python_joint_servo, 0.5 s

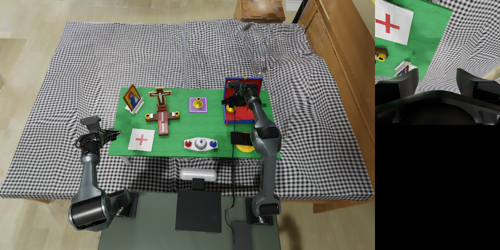R joints 8 137 -116 5 60 -6, 533 -209 351, 26 9 -96, -21 98 4, 28. L joints 20 68 -42 2 39 -1, 263 397 459, 49 18 -85, -34 94 0, 61. Camera -138 21 1347, 47 1 -88, 5 -100 2
right.servo_j([0.132, 2.391, -2.026, 0.087, 1.045, -0.110])
right.gripper.move(0.028)
left.servo_j([0.356, 1.187, -0.731, 0.036, 0.673, -0.014])
left.gripper.move(0.061)

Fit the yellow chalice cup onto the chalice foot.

right.servo_j([0.133, 2.366, -2.017, 0.059, 0.993, -0.103])
right.gripper.move(0.027)
left.gripper.move(0.062)
